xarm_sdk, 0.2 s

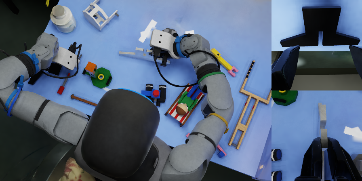R 314 40 81, -12 70 -71, 98 18 0, 8. L 176 342 68, -3 26 -97, -100 -4 2, 68. Camera -14 -32 1008, 20 8 -98, 36 -93 0
right.set_servo_cartesian([314.1, 39.5, 81.3, 179.6, -45.2, 100.4])
right.set_gripper_position(83)
left.set_servo_cartesian([175.6, 341.8, 68.2, 178.8, 14.9, -88.1])
left.set_gripper_position(712)

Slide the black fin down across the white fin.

right.set_servo_cartesian([314.1, 39.7, 81.1, 179.6, -45.1, 100.3])
right.set_gripper_position(0)
left.set_servo_cartesian([175.5, 341.8, 68.1, 178.8, 14.9, -88.0])
left.set_gripper_position(719)
